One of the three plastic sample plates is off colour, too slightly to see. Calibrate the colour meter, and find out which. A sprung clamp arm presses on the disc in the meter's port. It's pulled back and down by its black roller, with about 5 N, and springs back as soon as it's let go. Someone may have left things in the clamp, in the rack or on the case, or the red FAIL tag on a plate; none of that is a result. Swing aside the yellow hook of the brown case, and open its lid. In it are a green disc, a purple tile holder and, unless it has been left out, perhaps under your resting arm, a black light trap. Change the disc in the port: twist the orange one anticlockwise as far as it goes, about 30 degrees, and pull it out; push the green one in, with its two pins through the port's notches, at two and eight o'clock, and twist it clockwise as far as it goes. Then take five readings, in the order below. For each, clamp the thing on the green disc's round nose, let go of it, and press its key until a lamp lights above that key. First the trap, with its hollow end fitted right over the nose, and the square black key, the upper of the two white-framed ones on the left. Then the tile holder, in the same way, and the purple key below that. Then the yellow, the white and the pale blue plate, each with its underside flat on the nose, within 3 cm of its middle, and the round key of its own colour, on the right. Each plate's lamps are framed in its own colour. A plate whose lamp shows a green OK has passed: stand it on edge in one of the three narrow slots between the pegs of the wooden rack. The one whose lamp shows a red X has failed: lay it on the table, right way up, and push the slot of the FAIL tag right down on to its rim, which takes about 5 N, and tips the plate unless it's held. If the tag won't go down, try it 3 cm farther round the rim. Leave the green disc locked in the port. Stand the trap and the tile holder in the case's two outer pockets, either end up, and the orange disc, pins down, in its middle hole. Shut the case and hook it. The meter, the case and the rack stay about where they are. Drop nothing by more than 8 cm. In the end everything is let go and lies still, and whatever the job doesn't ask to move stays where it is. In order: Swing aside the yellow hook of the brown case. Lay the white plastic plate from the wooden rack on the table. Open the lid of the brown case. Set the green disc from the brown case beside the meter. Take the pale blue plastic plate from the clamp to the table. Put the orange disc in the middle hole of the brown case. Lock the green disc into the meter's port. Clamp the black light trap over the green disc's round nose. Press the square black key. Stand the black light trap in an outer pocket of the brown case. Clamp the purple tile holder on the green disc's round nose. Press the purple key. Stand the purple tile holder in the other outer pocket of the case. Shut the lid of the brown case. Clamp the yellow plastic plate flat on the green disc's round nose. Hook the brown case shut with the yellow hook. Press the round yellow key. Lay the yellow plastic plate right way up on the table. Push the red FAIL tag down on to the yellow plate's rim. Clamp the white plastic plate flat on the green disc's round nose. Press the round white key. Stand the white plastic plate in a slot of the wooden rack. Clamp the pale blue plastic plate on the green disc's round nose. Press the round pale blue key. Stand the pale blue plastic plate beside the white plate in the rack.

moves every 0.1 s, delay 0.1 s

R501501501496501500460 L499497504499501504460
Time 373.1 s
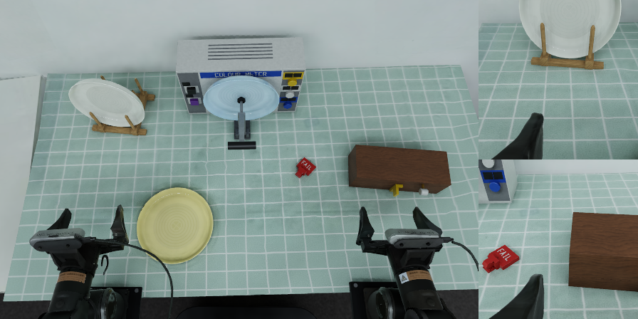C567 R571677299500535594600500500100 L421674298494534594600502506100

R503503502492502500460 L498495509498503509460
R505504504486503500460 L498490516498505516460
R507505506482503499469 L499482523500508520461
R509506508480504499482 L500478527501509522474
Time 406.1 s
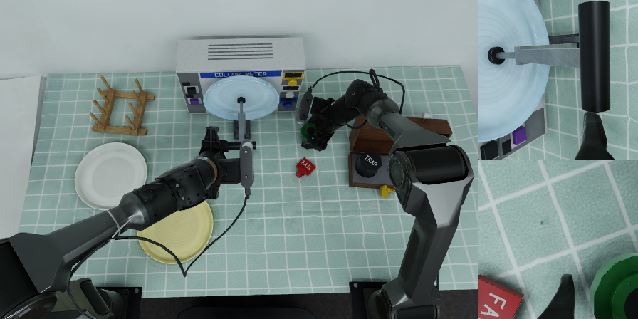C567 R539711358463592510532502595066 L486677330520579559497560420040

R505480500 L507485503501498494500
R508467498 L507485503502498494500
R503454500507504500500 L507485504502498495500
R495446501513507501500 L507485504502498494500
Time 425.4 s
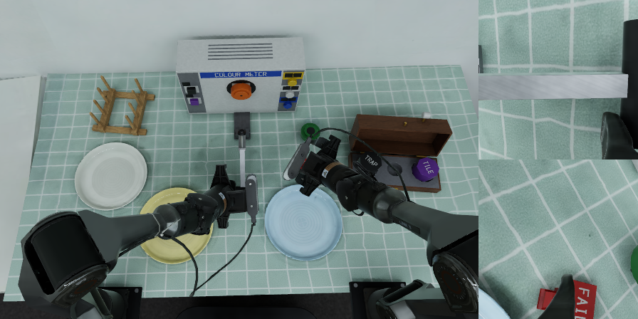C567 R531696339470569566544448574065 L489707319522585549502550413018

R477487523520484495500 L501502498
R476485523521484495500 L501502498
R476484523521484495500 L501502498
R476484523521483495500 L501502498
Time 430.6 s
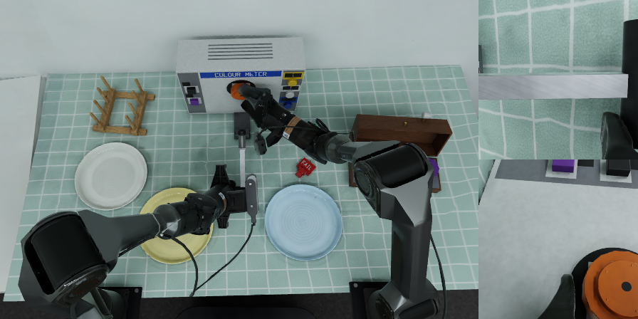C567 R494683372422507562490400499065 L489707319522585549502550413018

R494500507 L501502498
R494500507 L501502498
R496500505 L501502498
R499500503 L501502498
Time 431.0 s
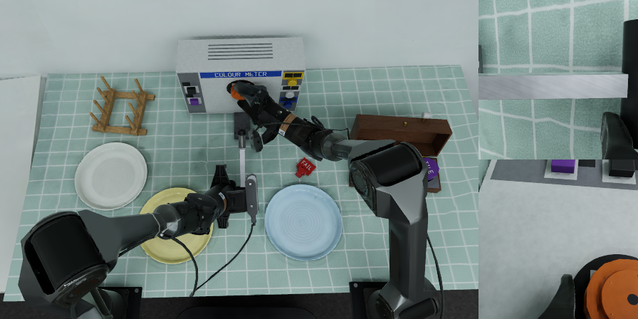C567 R492683374422507562490400499065 L489707319522585549502550413018

L501502498
L501502498
L501502498
L501502498
L501502498
L501502498
L501502498
R500500500501500500460 L501502498
R500500500501500500460 L501502498
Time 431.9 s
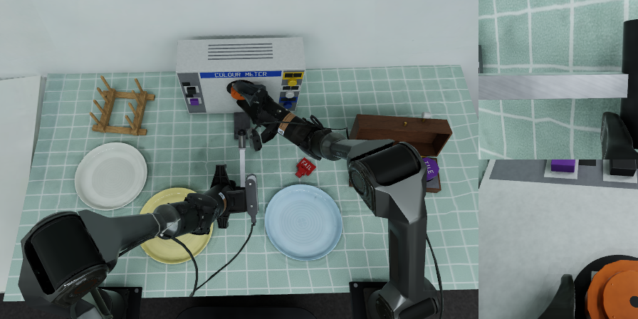C567 R492683374422507562491400499051 L489707319522585549502550413018

R500500500501500500460 L501502498
R500499500501500500460 L501502498
R500500500501500500460 L501502498
R500500500501499500460 L501502498
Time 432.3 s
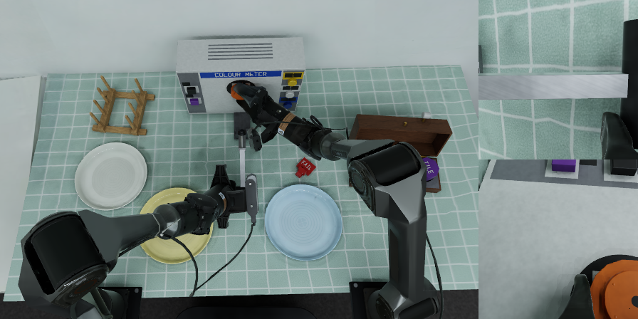C567 R492683374422507562491400499050 L489707319522585549502550413018

R500499500501500497490 L501502498
R499499500501500493490 L501502498
R499500499501500487490 L501502498
R500501500501500481490 L501502498
R500502500501500478490 L501502498
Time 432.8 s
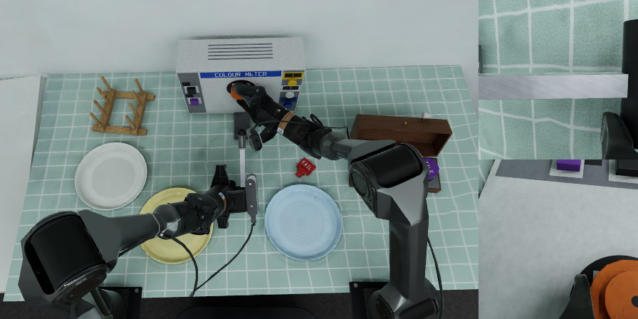C567 R492684374423514562482402499050 L489707319522585549502550413018

R500502500501500477490 L501502498
R500501500502500476490 L501502498
R501502500502500476490 L501502498
R500502500502500476490 L501502498
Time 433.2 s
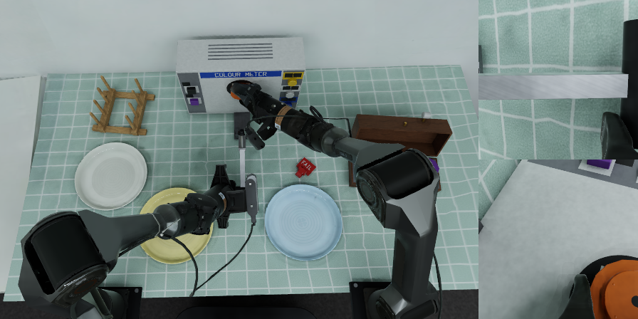C567 R492684374428532562460409500050 L489707319522585549502550413018

R501501500502500476490 L501502498
R500500500502500483490 L501502498
R500500500502500490490 L501502498
R500499496501499496490 L501502498
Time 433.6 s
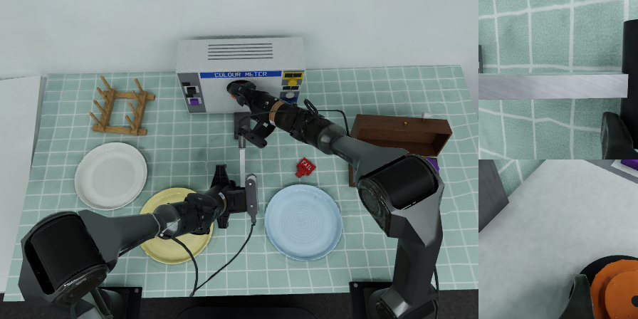C567 R493685374436544563443418499050 L489707319522585549502550413018

R500499493 L501502498
R500499490 L501502498
R500499488 L501502498
R500500487 L501502498
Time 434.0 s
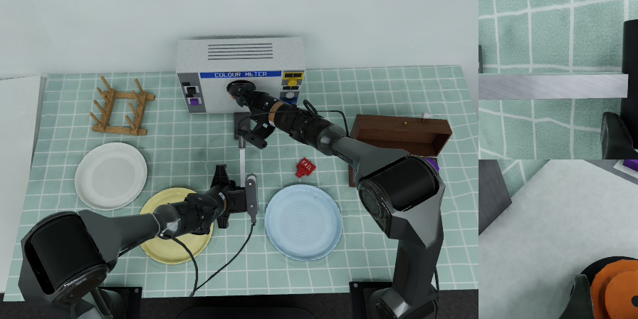C567 R493685373436545563442419499050 L489707319522585549502550413018

R500499486 L501502498
R499499488 L501502498
R499498491 L501502498
R500495495 L501502498
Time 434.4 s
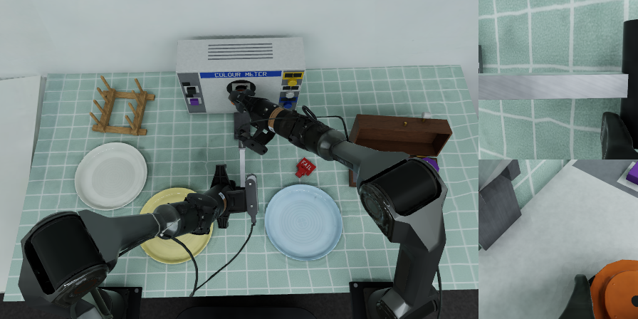C567 R493687370437546562441419500050 L489707319522585549502550413018

R500492497 L501502498
R500492497 L501502498
R500491498 L501502498
R500491498 L501502498
R500491498 L501502498
R500491498 L501502498
R500491498 L501502498
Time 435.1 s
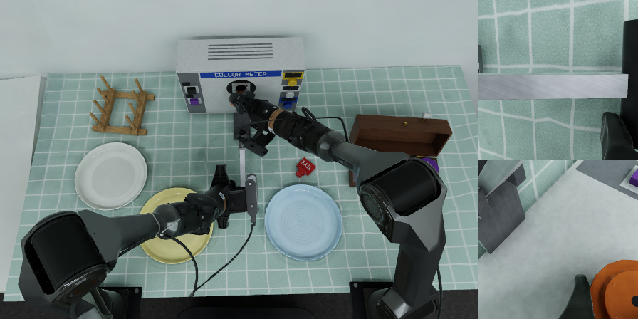C567 R493687369437546562441419500050 L489707319522585549502550413018

R500493498 L501502498
R499496498 L501502498
L501502498
L501502498
